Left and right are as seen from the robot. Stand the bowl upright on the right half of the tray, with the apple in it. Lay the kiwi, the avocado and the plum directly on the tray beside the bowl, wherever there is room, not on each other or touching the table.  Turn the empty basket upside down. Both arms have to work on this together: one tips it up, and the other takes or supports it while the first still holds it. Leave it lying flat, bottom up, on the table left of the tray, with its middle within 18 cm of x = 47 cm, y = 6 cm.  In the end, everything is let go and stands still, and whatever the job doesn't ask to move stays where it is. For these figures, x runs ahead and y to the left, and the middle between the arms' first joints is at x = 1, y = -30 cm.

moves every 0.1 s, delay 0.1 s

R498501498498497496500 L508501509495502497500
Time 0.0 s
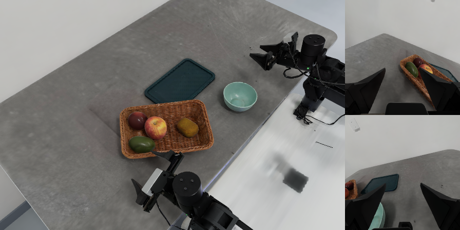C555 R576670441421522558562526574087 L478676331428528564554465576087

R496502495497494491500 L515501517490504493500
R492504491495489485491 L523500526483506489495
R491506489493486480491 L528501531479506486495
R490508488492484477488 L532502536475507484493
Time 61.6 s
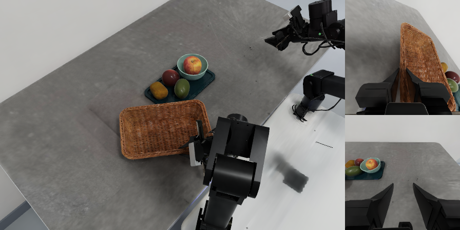C555 R588662450442557558570499572048 L505694351425562523486452586013

L500500501501500500487
L500500501501500500487
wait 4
L496494494498501500490
L492487488496501499490
L482477480490505499490
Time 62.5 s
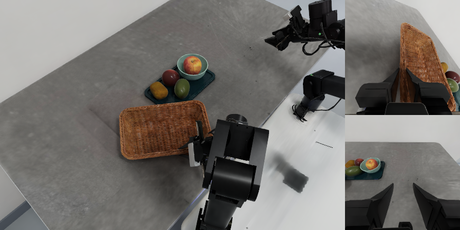C555 R588662450442557558570499572048 L504693349426564522486454588013

L474470477485509500490
L472470482481515502490
L473474488479520503490
R490500493500499501500 L475476494480524503490
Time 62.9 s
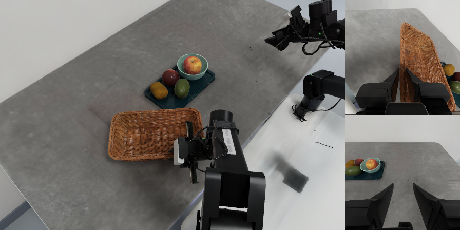C555 R588662450442557558570499572048 L494684341430569518499474597013

R480499487500497502500 L477477498481526504490
R467499480501497503500 L479478503483527505490
R459498476502497504500 L479478506485527506490
R453498474502497505500 L481480508486528506490
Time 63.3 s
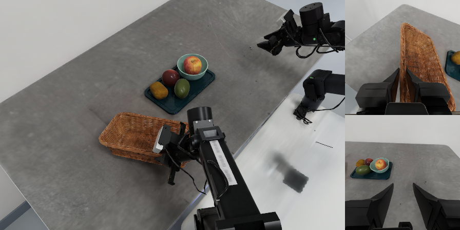C555 R575661441434555551562500579048 L485677338433571521528499596013

R450497473502497506500 L482481509487528507490
R447496472502497507500 L483482510488528508490
R446495471502497507500 L483483510488529508490
R445494470502496507500 L483484511489529509490
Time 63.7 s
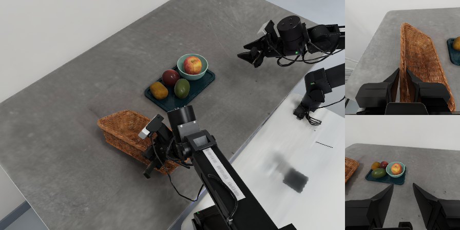C555 R552662426427550545553501585048 L476671339435570529558521579013

R445492470502495508500 L483485511489529511490
R444493470502494508500 L483485512490529512490
R444493469503494508500 L482486512491529513490
R444494467503494507500 L481486511492529515490
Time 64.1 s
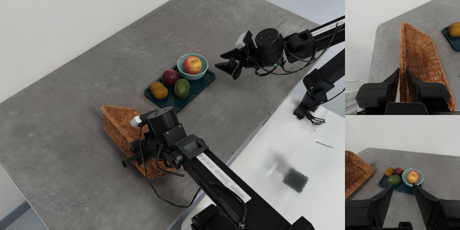C555 R533661415420544540546503589048 L470667340437567539574537556013

R444494468503493507500 L480486511492528517490
R444495468503493506500 L478484511493527519490
R445496467503492506500 L477482511495526520490
R445497466503492505500 L476481510497525522490
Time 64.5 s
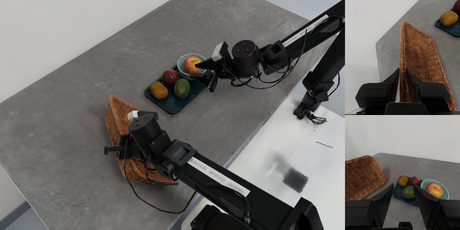C555 R511660402413537533536503593048 L462665342440561552579555526013

R445497465503492505500 L474479510498525524490
R445498464503491505500 L472477512499523526490
R445500464503491505500 L470477512499522528490
R445501465503491504500 L467479510501518530490
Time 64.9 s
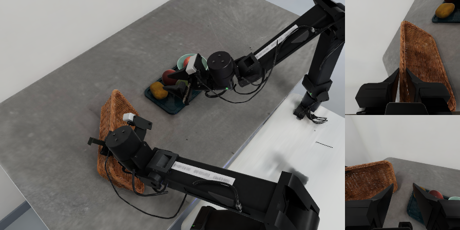C555 R489658389408530524526503597048 L452661344443548566567574504014

R445501465503491504500 L466481509502515532490
R448502466503492504500 L471484507502510529490
R452504467503492503500 L476487506501507524490
R461506473503493502500 L486490503501504515490
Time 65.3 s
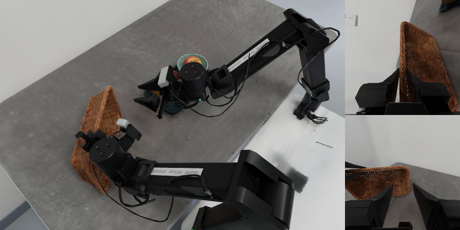C555 R468657376404522515516503599048 L441659347440529575542591498014

R470507479503494500500 L495491502501503508490
R484509489503497499500 L500492502501502504490
R495509495502499498500 L499492502501502504490
R499509498 L499492502501502503490
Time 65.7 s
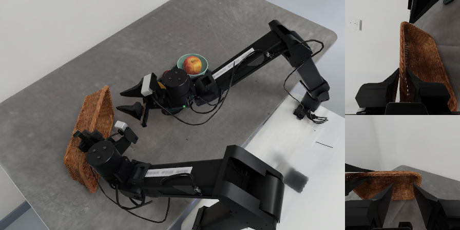C555 R460656371403521511512501599048 L440658347440527575538592497014

R500509499 L499492502501501503490
R500510499 L500493503501501503490
R500509499 L499493502501501503490
R500509499 L499493502501501503490
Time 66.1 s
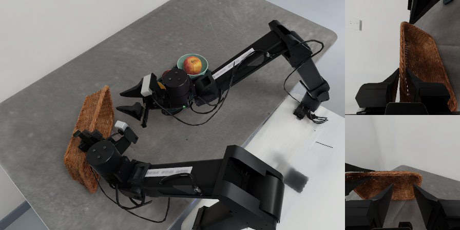C555 R460656371403521511511501599048 L440658347440527575538592497014

R499509499 L499493502501501503490
R499509499 L499493502501501503490
R500509499 L499493502502501503490
R500509499 L499493502501501503490
R500510499 L499492502501501503490
R500510499 L499493502501501503490
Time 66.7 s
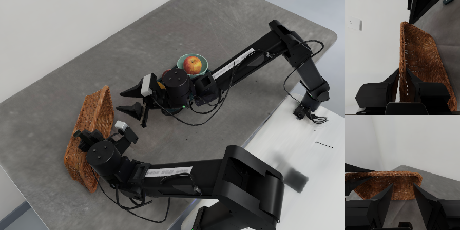C555 R460656371403521511511501599048 L440658347440527575538592497013

R500509499 L499493502501501503490
R499509499 L499493502501501503490
R499509499 L499493502501501503490
R500509499 L499493502501501503490
R500509499 L499493502501501503490
R500510499 L499493502501501503490
R500510499 L500493501502501502490
R500509499 L500494501
R499509499 L500494502
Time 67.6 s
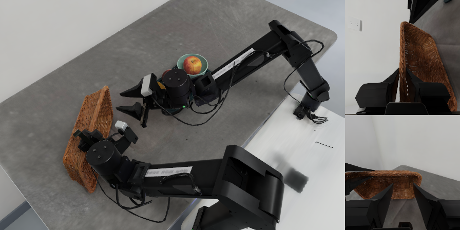C555 R460656371403521511511501599048 L440658347439527575537593497013

R499509499 L501494502
R500509499 L501494502
R500509499 L501494502
R486515499 L501494502
R472521499 L501494502
R467523502502500497500 L501494502
R468521503502500497500 L501496502
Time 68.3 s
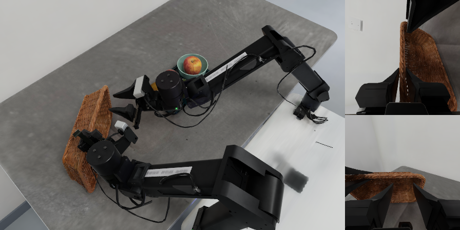C555 R452659371403520511512501599048 L440657347439526575536593498013

R473513502 L501497501
R477512501501499497500 L500498501
R483512501501499497500 L500498501
R487509501
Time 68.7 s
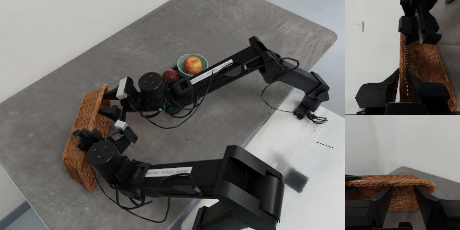C555 R443660372403521511511501599048 L439657347439525575536593498013

R494506501 L503501501500501502490
R499503500 L505502501500501505490
R502501500 L507504501500501508490
R504499500 L508504501500501511490
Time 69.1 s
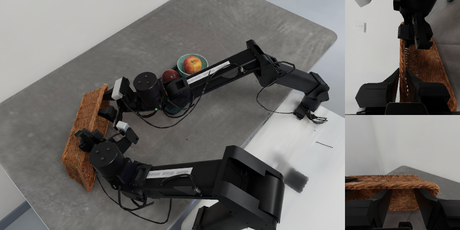C555 R442661371403523510511500599048 L440657347437520575530595499013

R506500500 L509506501500502513490
R507502500 L510508501500502514490
R507504499500501504500 L510510501500501515490
R506505499500501504500 L510509501500500515490
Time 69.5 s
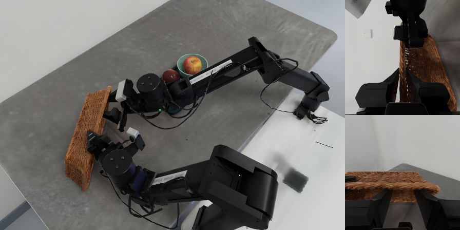C555 R445664371404525510510499599048 L443659347436508576514599501013

R505506499500501504500 L508509500500500514490
R505506499500500504500 L507508500500501513490
R504508499500500503500 L506509500500501510490
R503510499 L505509500499500507490
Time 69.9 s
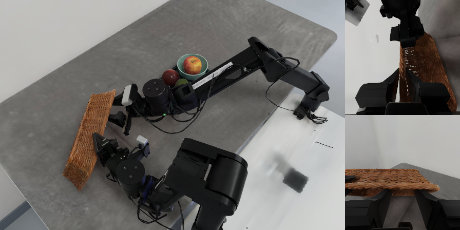C555 R448668371403522510511500599048 L446662347436497577498600502013

R501507499 L503507500499500504540
R500504500 L501505500499500501540
R499503500 L501506500499500499540
R500505500 L501509500498499497536
